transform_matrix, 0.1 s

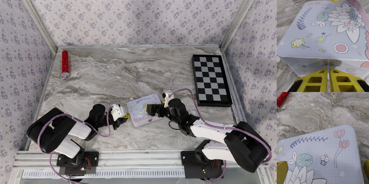R 257 -86 86, 67 56 -48, 37 -82 -45, 93. L 209 62 55, 37 -85 -37, -92 -40 -1, 0. Camera -175 0 952, 51 1 -86, 0 -100 -1
right matrix: 0.646 0.367 0.669 0.257 -0.121 -0.816 0.565 -0.086 0.754 -0.446 -0.483 0.086; gripper: 0.093
left matrix: 0.140 -0.917 0.373 0.209 -0.346 -0.398 -0.850 0.062 0.928 -0.011 -0.373 0.055; gripper: 0.000

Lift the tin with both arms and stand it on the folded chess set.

right matrix: 0.651 0.348 0.675 0.255 -0.114 -0.834 0.540 -0.094 0.751 -0.428 -0.503 0.078; gripper: 0.092
left matrix: 0.117 -0.917 0.382 0.212 -0.331 -0.398 -0.855 0.060 0.936 -0.026 -0.350 0.062; gripper: 0.001
